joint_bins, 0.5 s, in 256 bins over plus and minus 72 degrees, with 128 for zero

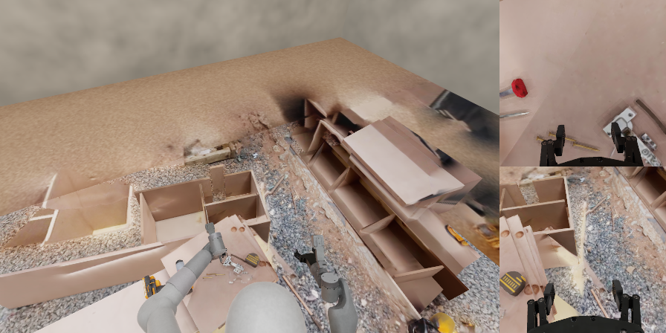R joints -9 17 0 -126 24 60 -7, 462 -226 304, 81 11 -58, 13 -99 0, 70. L joints -47 24 61 -64 -120 31 71, 515 194 114, 20 11 -97, 38 -92 -2, 60. Camera -66 48 1403, 69 -2 -72, 0 -100 2

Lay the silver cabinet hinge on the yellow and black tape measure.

128 128 128 128 128 128 128 255 126 115 131 134 122 88 141 218
